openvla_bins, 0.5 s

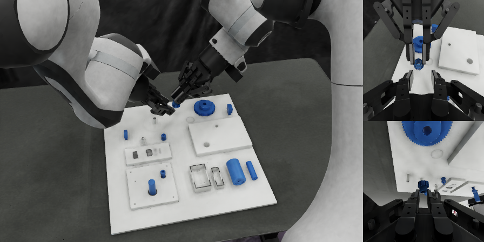R -6 -70 934, -69 68 25, 42 66 -63, 14. L -43 -43 926, 59 34 73, 41 66 -63, 34. Camera 720, 0 -69 -73

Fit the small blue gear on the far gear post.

128 128 128 128 128 128 0 131 128 129 128 128 128 103
